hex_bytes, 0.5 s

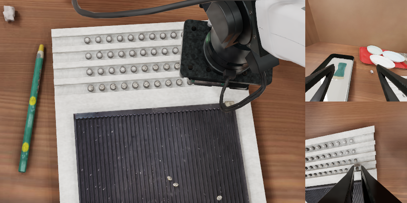R 129 694 281, 1 99 13, 100 0 -9, 16. L -254 552 242, -3 9 100, 99 -11 4, 95. Camera 730, 7 94 33, 100 -7 0

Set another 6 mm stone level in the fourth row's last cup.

79E80B6FD7F77F37FED91800800800800800800000
